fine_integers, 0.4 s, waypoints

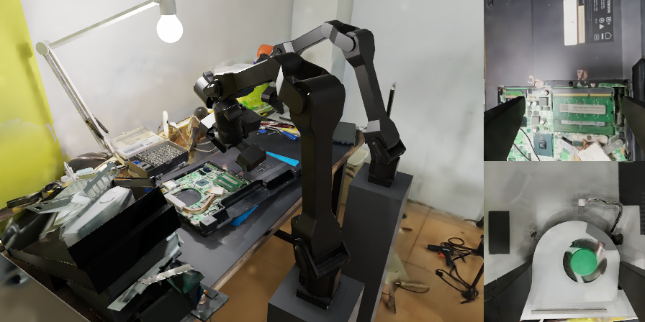R 363 -398 46, -5 -36 -93, -100 7 3, 64. L 320 30 98, 14 -38 -92, -94 24 -24, 75. Camera -144 737 594, 45 -73 -51, -85 -53 0
36319,-39825,4562,19318,-20662,3392,6448,31996,3037,9798,17699,-23845,5973,7535

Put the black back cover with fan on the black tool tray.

36298,-39830,4607,19297,-20678,3386,7961,32448,4260,8189,17979,-22759,3158,7600
